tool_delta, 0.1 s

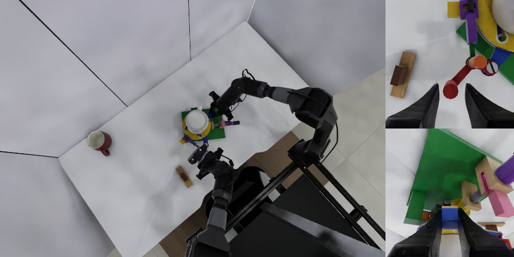R 91 932 255, -43 86 -28, 57 1 -82, 18. L 45 905 48, -29 93 24, 64 0 77, 33. Camera 1022, 0 98 20, 100 0 0

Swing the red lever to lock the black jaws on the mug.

R500500500500500500486 L502499507500500499501
